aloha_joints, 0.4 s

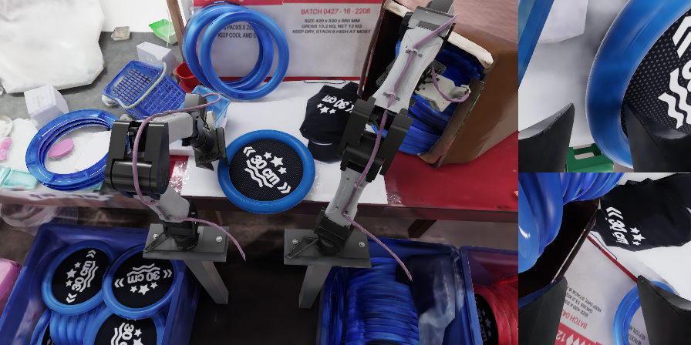R joints -28 96 107 -78 1 106, 349 -343 277, 33 -20 -92, -65 66 -38, 69. L joints -3 81 39 -31 13 -15, 239 130 38, 29 -24 -93, 13 -95 28, 49. Camera -313 -55 872, 53 6 -84, 5 -100 -4
[-0.052, 1.415, 0.689, -0.533, 0.223, -0.264, 0.56, -0.491, 1.677, 1.869, -1.370, 0.020, 1.848, 0.79]

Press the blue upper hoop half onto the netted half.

[-0.056, 1.435, 0.666, -0.538, 0.236, -0.272, 0.58, -0.509, 1.772, 2.003, -1.416, 0.039, 1.956, 0.79]
